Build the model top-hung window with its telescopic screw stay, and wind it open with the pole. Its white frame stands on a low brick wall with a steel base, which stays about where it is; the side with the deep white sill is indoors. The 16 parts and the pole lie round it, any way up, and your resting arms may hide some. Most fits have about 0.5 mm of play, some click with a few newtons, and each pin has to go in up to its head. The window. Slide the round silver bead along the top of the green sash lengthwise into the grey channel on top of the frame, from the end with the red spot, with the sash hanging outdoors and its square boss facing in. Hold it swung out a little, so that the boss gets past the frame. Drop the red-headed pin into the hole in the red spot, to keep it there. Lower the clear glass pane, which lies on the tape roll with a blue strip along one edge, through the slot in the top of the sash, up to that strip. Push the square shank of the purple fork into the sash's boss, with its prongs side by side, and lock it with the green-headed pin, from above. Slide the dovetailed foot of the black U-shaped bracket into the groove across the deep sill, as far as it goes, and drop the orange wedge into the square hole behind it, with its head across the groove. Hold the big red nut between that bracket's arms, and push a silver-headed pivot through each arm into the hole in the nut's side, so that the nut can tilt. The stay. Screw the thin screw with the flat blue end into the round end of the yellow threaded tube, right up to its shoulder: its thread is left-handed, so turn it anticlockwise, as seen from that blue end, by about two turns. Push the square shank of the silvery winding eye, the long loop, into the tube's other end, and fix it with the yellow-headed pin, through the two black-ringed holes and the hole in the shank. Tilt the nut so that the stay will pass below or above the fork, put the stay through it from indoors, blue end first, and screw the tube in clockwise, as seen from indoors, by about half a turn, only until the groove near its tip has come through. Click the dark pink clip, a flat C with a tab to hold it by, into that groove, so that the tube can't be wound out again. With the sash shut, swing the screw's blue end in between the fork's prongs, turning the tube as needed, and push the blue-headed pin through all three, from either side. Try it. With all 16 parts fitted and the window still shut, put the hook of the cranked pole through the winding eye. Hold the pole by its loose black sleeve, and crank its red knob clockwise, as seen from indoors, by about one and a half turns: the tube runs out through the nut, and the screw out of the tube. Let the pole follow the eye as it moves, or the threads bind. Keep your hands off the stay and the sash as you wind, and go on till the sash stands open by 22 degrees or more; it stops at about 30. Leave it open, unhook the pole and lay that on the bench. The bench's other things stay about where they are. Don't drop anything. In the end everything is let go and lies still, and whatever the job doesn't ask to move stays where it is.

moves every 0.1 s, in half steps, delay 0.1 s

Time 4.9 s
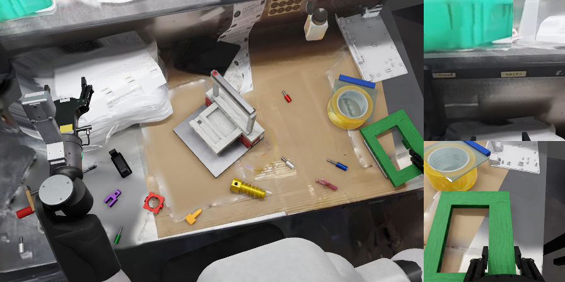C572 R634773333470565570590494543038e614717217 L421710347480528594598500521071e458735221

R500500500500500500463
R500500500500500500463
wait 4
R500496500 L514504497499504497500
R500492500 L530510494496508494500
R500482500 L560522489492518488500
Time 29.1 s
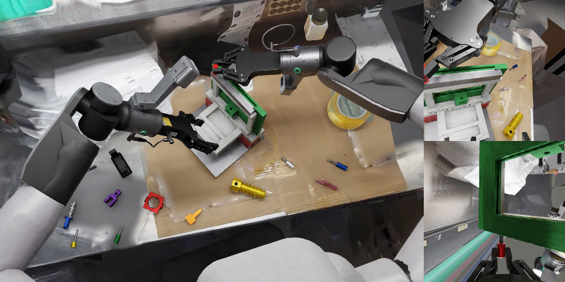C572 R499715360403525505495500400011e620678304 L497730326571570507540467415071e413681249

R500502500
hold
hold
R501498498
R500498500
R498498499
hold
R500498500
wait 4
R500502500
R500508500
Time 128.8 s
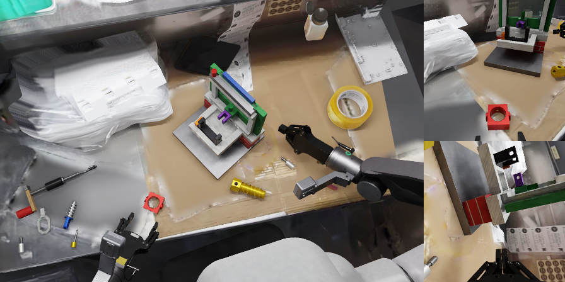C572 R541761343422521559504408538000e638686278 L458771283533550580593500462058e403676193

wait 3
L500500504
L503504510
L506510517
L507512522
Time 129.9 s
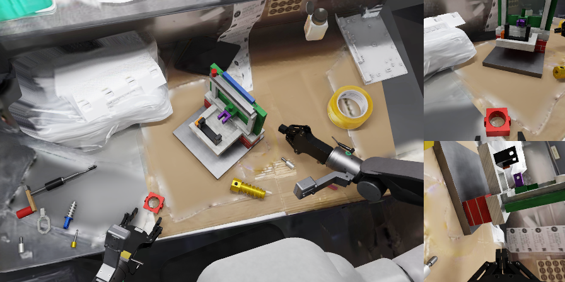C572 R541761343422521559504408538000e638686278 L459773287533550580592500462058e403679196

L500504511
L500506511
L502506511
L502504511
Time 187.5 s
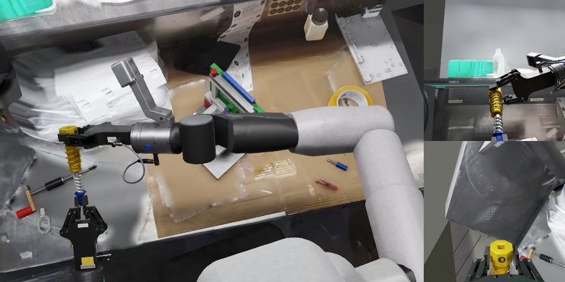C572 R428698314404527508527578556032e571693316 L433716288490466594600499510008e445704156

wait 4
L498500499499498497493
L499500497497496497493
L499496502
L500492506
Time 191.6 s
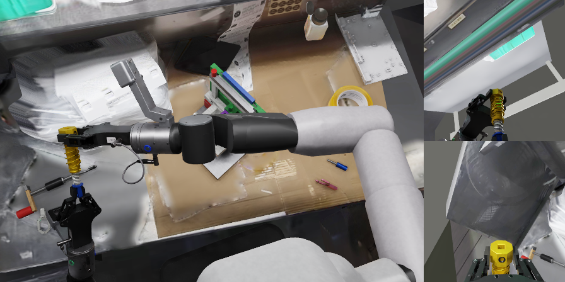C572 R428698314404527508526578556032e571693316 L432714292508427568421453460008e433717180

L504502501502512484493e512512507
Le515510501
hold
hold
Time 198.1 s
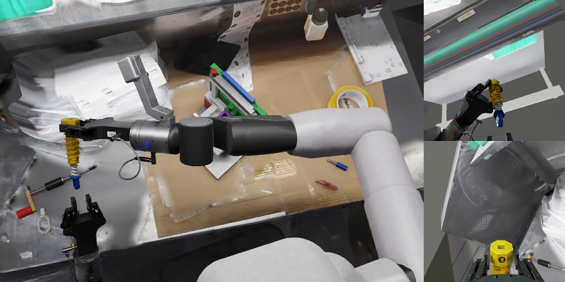C572 R429698320406527519533581548032e570695315 L433719287506425566414463466021e439721180

R535526559463554501490 L496500500
R545536545459550501490e487550472 L496500500
R549540534458546503490e488550470 L494500500
R544540519463538503490 L494506504494502517500
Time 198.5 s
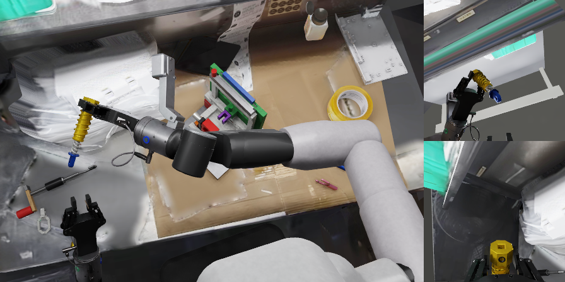C572 R437703333418534545543589511032e568702311 L432719287506425566414463465021e438720180

R537534510467530502490 L495510509490506532500
R526520506478520502490 L488514510484510552509
R516514502485512501490 L486518514484512564509
R507506498493506502490 L475520514484510571506
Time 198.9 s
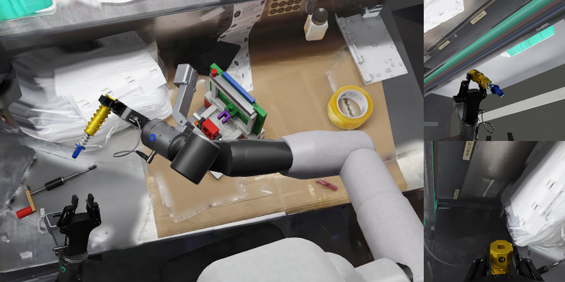C572 R444709336427543553542589485032e567706308 L433722289529436571425438475026e432716180

R501502496 L472520513485510572500
L468520511487510574500
L463520512488510575500
L458520510491510574500e439424515
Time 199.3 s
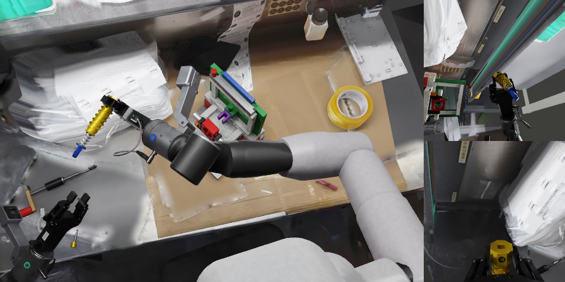C572 R445710336428544553541589482032e567707308 L429728291561468573465407489030e420706182

L456520509493510574500e443420515
L457520507495512575500
L458518510497512574500
L456514515499512575500
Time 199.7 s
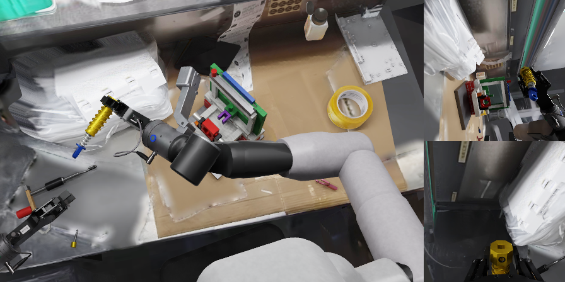C572 R445710335428544553541589482032e567707308 L421735292573508568516401495030e411692185

L456514515502514574500
L457510518506514573500
L460512521508516574500
L465512525509518572500
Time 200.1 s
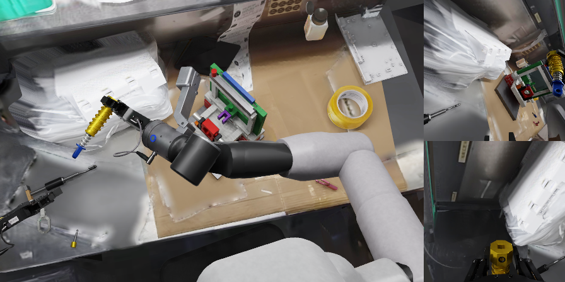C572 R445710335428544553541589482032e567707308 L413739294566541562559420491030e407683186

L468510528511518571500
L473506532514518570500
L476508534517520568500
L484508537519520567500
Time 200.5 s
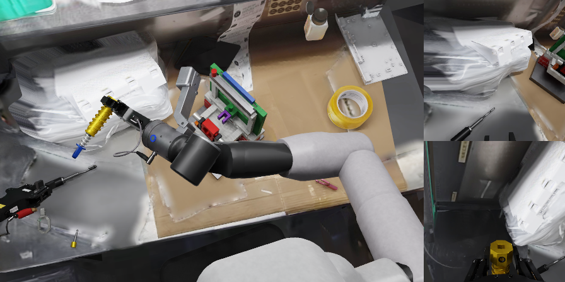C572 R445710335428544553541589482032e567707308 L405743300541569560591467475030e405676187

L489508539519520567500
L496508537521518568500
L500504539524518565500
L504506529522516564500
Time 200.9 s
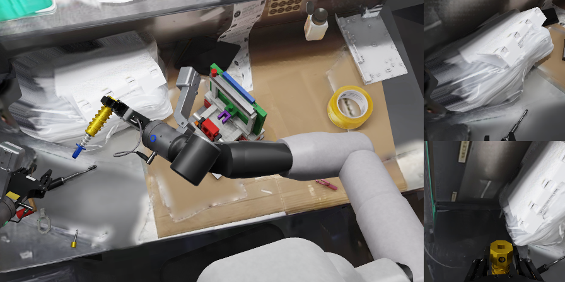C572 R445710335428544553541589482032e567707308 L400745308512573567590520462030e405674186

Re502492505 L501504524524514565500
Re503492508 L501502513524514565500
L496502505525510563500
R501498503 L494498493522510564500
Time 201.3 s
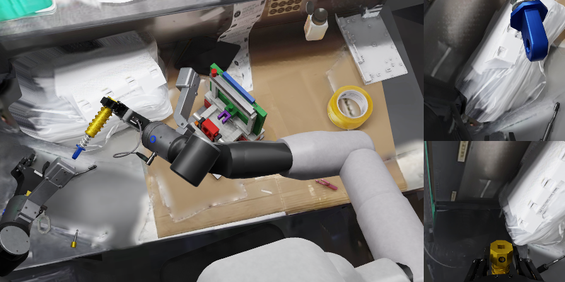C572 R444710335428544553541589482032e567706308 L398743313485558580564567463030e405675185

L491496486521510564500
L492488482520512565500
L491484477518512565500
L500478477517516567500
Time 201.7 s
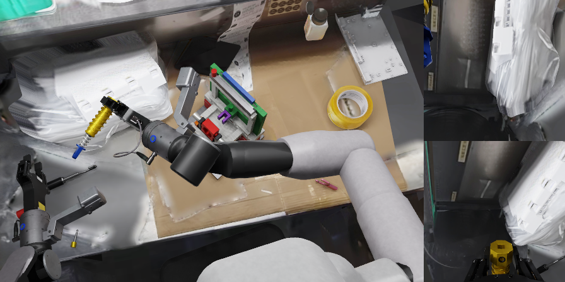C572 R445710335428544553541589482032e567706308 L396739312469531590520594474030e406677184

L506472479517518567500
L518470481516522564500
L525466484516524564500
L535466486516526564500
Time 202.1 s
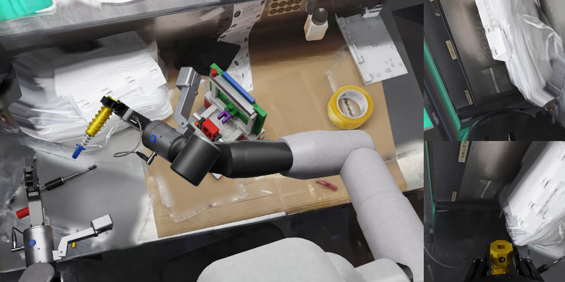C572 R445710335428544553541589482032e567706308 L399731308475504597469595488030e407678183

L541466488516528564500
L546466492516528564500
L548466493516528564500
L550468493516530564500
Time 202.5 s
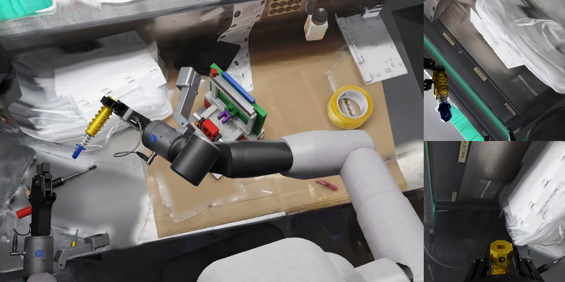C572 R445710335428544553541589482032e567706308 L410724306499486599429570510030e407678183

L550470493518530565500
L543474495518528565500
L540476496518528565500
L529476503520524565500
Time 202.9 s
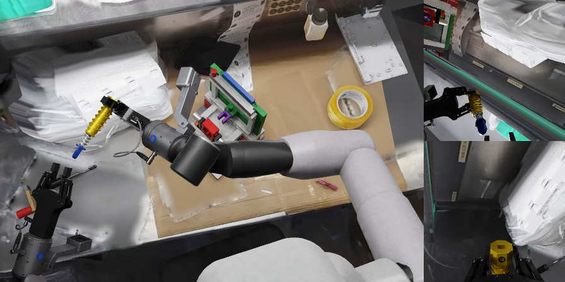C572 R445710335428544553541589482032e567706308 L421720304526480594412534532030e406678184

L519476507522520566500
L506474513518514558500
L497474514517510550500
L493476512514506535500
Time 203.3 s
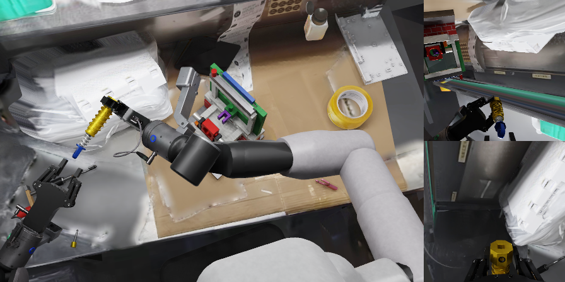C572 R445710335428544553541589482032e567706308 L428717304549486586413488548030e405676186

L491482512510504525500
L493490506504502512500
L494492504
L495496502
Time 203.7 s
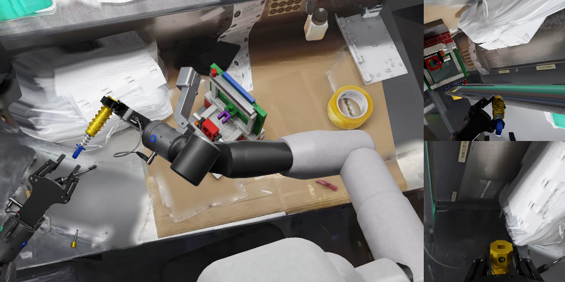C572 R445710335428544553541589482032e567706308 L427714305555491583419469550030e405675187

L497498503
L497498501
L497498501
L497498501
L497498501
L497498501
L497498501
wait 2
L499498502502500505500
L500498504505498508500
L502496507511498515500
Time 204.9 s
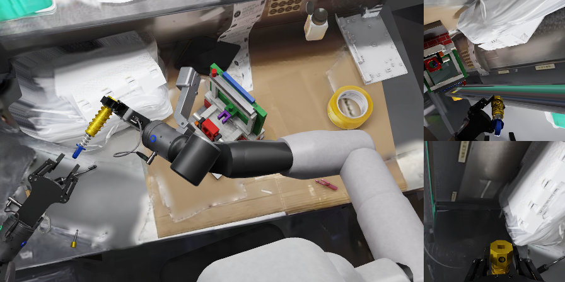C572 R445710335428544553541589482032e567706308 L427714306555491583420468550030e405675187

L507496509516498521500
L506494511519496524500
L508494512519496524500
L511496511510498512500
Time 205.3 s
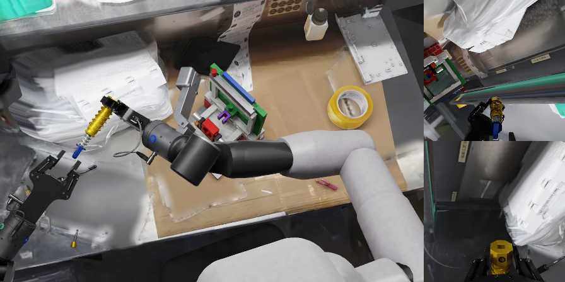C572 R445710335428544553541589482032e567706308 L428713308554491583426448543030e405676187

L511498511
L512498513
L512496513
L512496513
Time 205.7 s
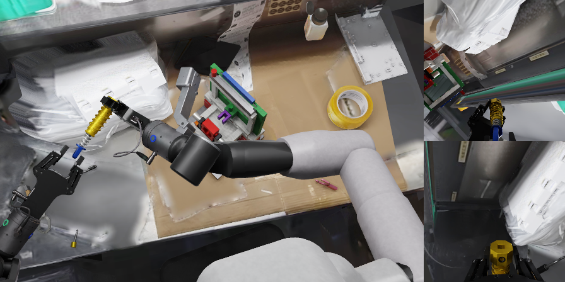C572 R445710335428544553541589482032e567706308 L429713310554491584427445541030e405678187

L510498508
L507498505
L505498504500502500471
L504498501500502500471
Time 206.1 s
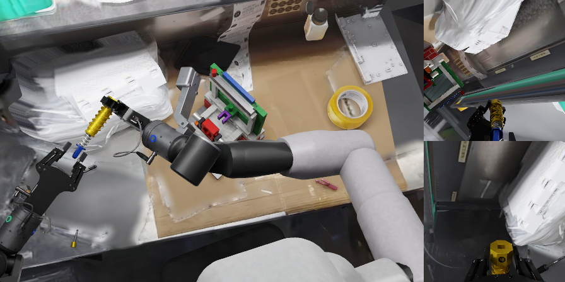C572 R445710335428544553541589482032e567706308 L431713312554491583427445541024e406680187

L499498502500500500482
L500500500500498500493
L500500500500498500493
L500502500500500500493
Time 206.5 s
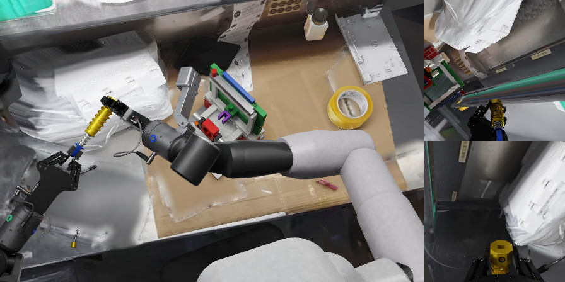C572 R445710335428544553541589483032e567706308 L431712312555491583427445541008e406680187

hold
hold
hold
hold
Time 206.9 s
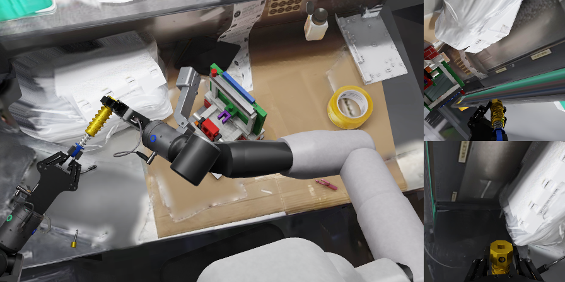C572 R445710335428544553541589482032e567706308 L431712312555491583428445541008e406680187

L500500500486502480493
L499500502473504460493
L499500502458506437493
L499500502448508422493
L499500502444510417493
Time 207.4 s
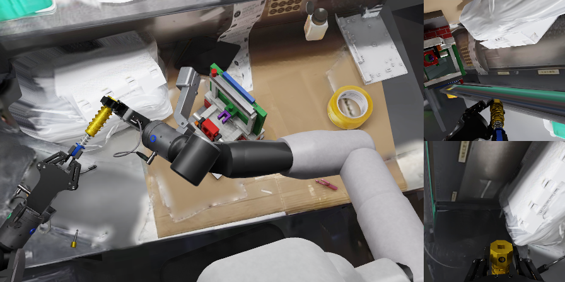C572 R445710335428544553541589482032e567706308 L431712312554491583416485553008e405680188

L502500501443510414493
L502502501443510414493
L504502501443510414493
L504502501443510414493
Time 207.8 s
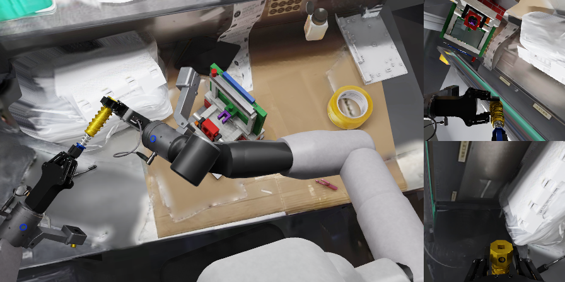C572 R444710335428544553541589482032e567706308 L431712313554491584435559548008e405681189

L504502501443510414493
L504502501443510414493
L504500501444512412493
L504500500444512412493
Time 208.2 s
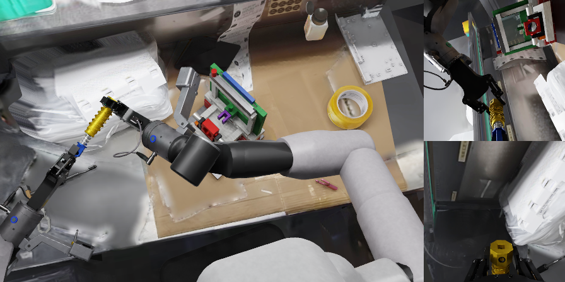C572 R444710335428544553541589482032e567706308 L431712313554491583491598516008e405682189

L504500500445510415493
L504500500445510415493
L504500500443512414493
L504498500439512408493
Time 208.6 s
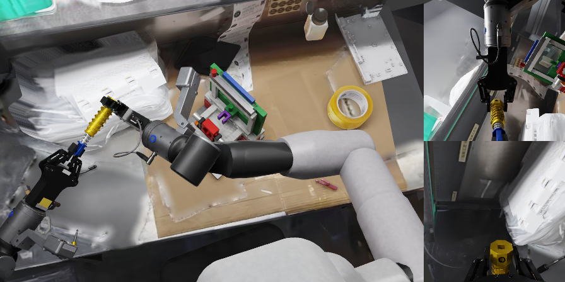C572 R444710335428544553541589482032e567706308 L431713313554491583550584477008e405682190

L504498500434514400493
L503496499427514389493
L503496497422516378493
L504492495418516368493
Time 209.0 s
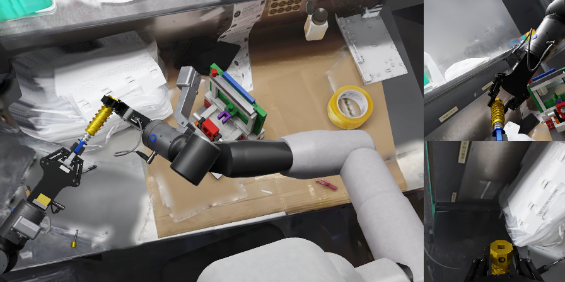C572 R445710336428544554541589482032e567706308 L431714314554492584579539453008e404679191

L507488494416516361493
L507486492418516362493
L507486494422516367493
L504486495435512391493
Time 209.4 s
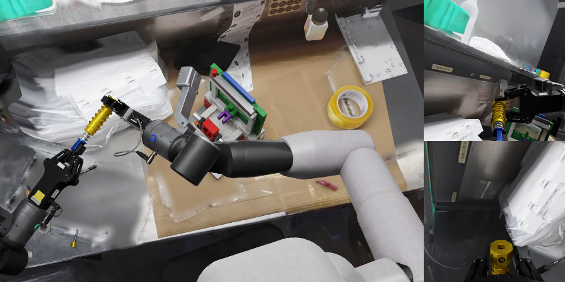C572 R445710335428544554541589482032e567706308 L432714314554492583570450449008e404677190

L501490498450510419493
L500494500465506446493
L499496502475504460493
L499496502488502480493
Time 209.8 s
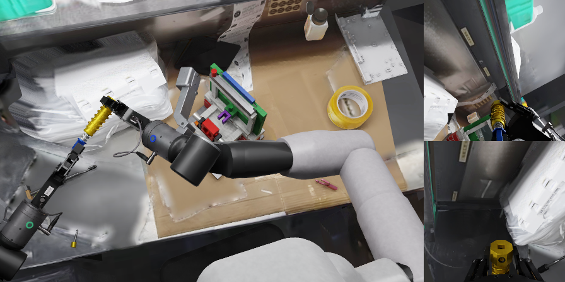C572 R444710335427544553541590483032e567706308 L432713314555491583527408472008e404676190

hold
hold
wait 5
L500498500500500500529
L500498500500500500529
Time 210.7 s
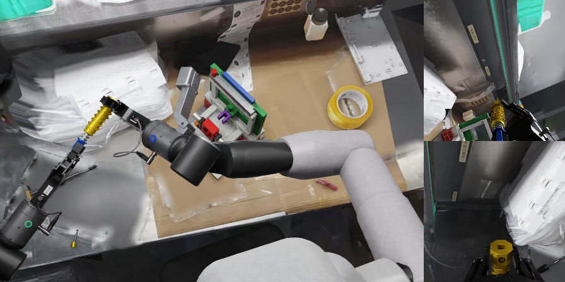C572 R445710335428544553541589482032e567706308 L432713314555490583522406475010e404676190

L503500499500500500523
L503504497498500499506
L503506497
L505508498
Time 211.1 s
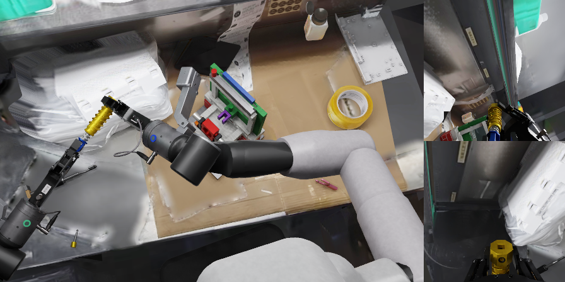C572 R445710335428544553541589482032e567706308 L432712315554490584522406474036e404676190

L505508498
L505508498518498531500
L505508498537496561500
L505506498549492574500
L503506497553490580500
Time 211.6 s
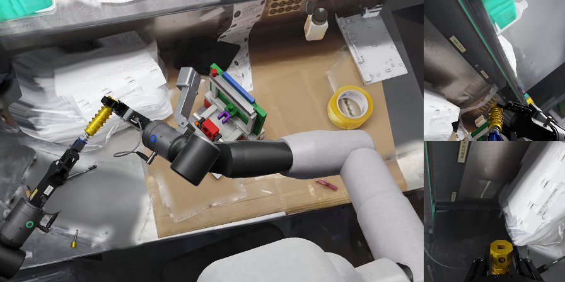C572 R445710335428544553541589482032e567706308 L432712315555490583543418462036e404676190

L506510496552492582500
L503510499552490582500
L500508500554490583500
L501506498554490583500
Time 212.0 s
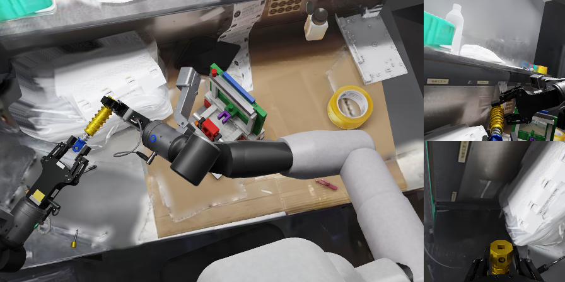C572 R445710335428544553541589482032e567706308 L432712315555490583580479444036e404678190

L498504499554490583500
L500504500555490581500
L498504499557490582500
L501504498559490587500
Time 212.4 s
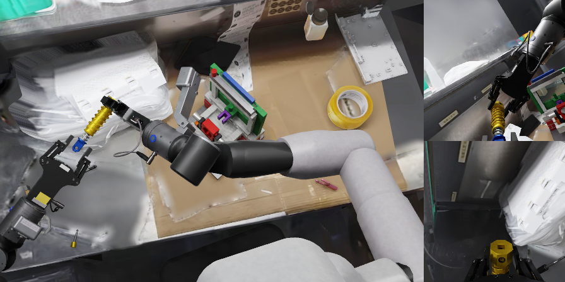C572 R445710335428544553541589482032e567706308 L432712315556491583574550455036e405681191

L501502498565488593500
L501498496570488602500e514534486
L502498494577488611500e516534487
L503494493582490617500e514528486
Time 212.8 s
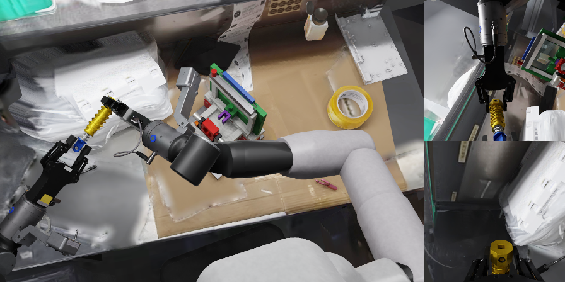C572 R445710335428544553541589482032e567706308 L431713315554493584534593486036e406685190

L505492491584490622500e511520489
L508492490584492622500
L512492490582494617500
L514494491571494604500
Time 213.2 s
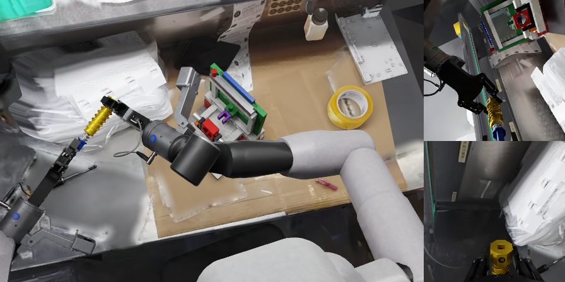C572 R445710335428544553541589482032e567706308 L430713315553493584462587532036e408688188

L511498494561494588500
L508500495556494583500
L508500497555492581500
L508502495551492579500
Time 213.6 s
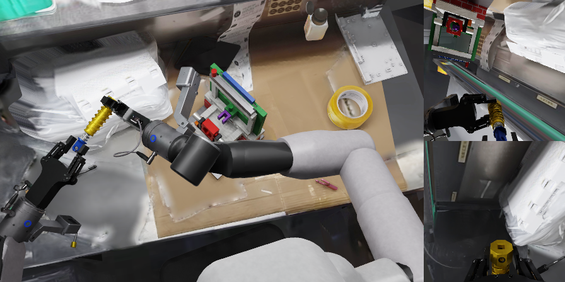C572 R445710335428544553541589482032e567706308 L431712315554491584419522554036e408688187

L509502493543496566500
L508502495535498554500
L505504498517498528464
L506502496504500506464
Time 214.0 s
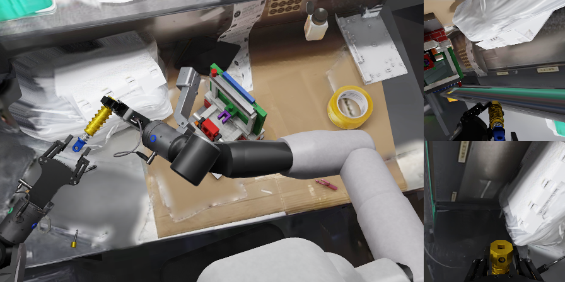C572 R445710335428544553541589482032e567706308 L432712315554491584418471550036e408687187

L508506495500502500477
L506506496500502500485
L506504496498502499485
L506504496498502499485
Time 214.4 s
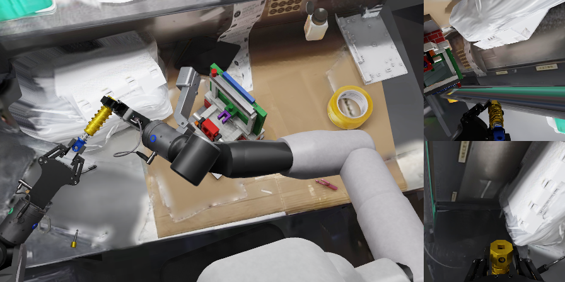C572 R445710335428544553541589482032e567706308 L432712315554491584419468549016e408687187

L506504496
L506504496
L506504496
L506504496
L506504496
L505504498
L505504498
L505504498
L504504500
L504504500
L505502498
L505502498
L504504500
L504504500
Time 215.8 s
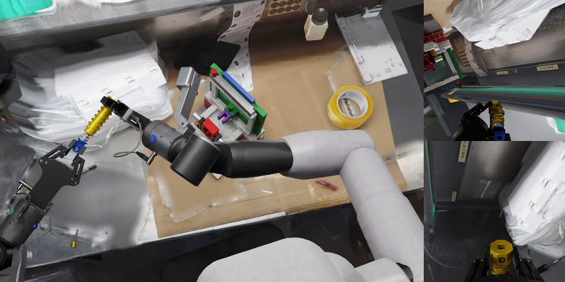C572 R445710335428544553541589482032e567706308 L432712314554491584419468549016e408687186

L503504499
L503502497
L503502497
L503502499
L504502500
L504502500
L504502500486504480490
L504502500473506458490
L504502500459508435490
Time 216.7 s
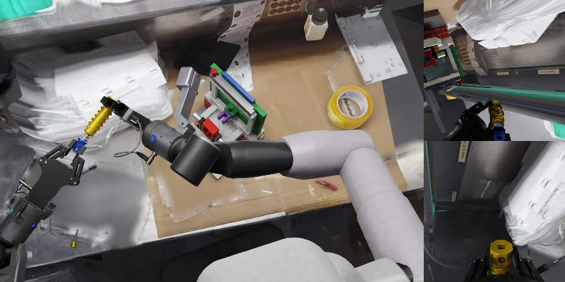C572 R445710335428544553541589482032e567706308 L432712314554491584417481552016e408687187

L506504502447510420490
L506504502443512414490
L506504500442512411490
L506504500440512411490
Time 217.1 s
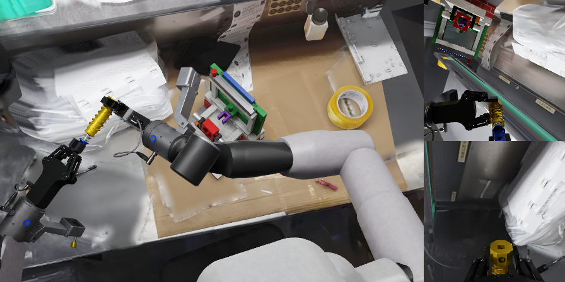C572 R445710335428544553541589482032e567706308 L431712315554491584429549551016e408688188

L509504499442512411490
L508504501442512411490
L508504501442512411490
L509502499442512411490
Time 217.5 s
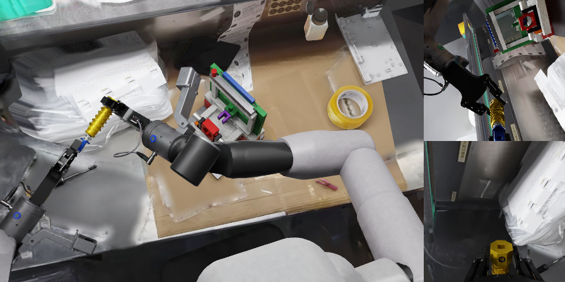C572 R445710335428544553541589482032e567706308 L432712315554491584484597520016e408689189

L509502499442512411490
L507502498442512411490
L507500498441512409490
L507498498437514403490
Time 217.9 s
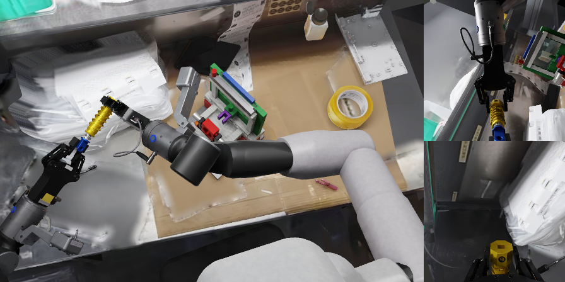C572 R444710335428544553541590483032e567706308 L432713316554491584544587481016e407687190

L506498500433514395490
L506496500429514389490
L505494498446512413490
L506492496441512402490
